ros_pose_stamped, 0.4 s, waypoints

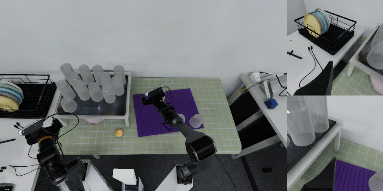R 421 -85 239, 79 45 -41, 49 -87 0, 91. L 157 413 343, 71 55 -45, 61 -79 0, 91. Camera -114 -50 1084, 52 -1 -86, 2 -100 2
right_pose: {position: {x: 0.4210, y: -0.0855, z: 0.2393}, orientation: {x: -0.812, y: -0.214, z: -0.525, w: 0.138}}
right_gripper: {position: 0.0912}
left_pose: {position: {x: 0.1570, y: 0.4133, z: 0.3435}, orientation: {x: -0.805, y: -0.274, z: -0.498, w: 0.169}}
left_gripper: {position: 0.0907}

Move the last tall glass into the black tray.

right_pose: {position: {x: 0.4750, y: -0.1906, z: 0.1531}, orientation: {x: -0.824, y: -0.107, z: -0.552, w: 0.074}}
right_gripper: {position: 0.0921}
left_pose: {position: {x: 0.1540, y: 0.4145, z: 0.3412}, orientation: {x: -0.806, y: -0.281, z: -0.492, w: 0.171}}
left_gripper: {position: 0.0908}
